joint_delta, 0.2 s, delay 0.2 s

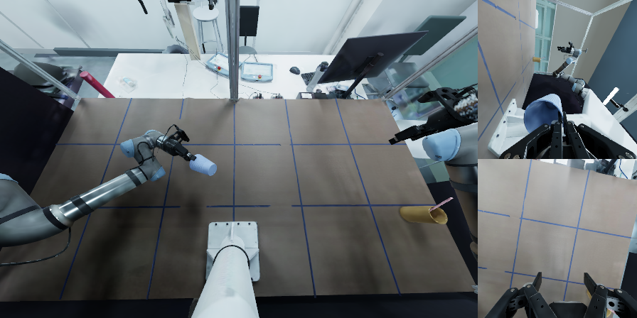R joints 88 -90 121 -120 133 -7, 438 -690 346, -2 -4 -100, 16 -99 3, 88. L joints -43 -115 -73 -84 -229 26, 414 174 239, -50 -84 21, 19 13 97, 5. Camera 191 -23 818, 35 -2 -94, -2 -100 1

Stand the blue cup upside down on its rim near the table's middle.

L496496540496380605495
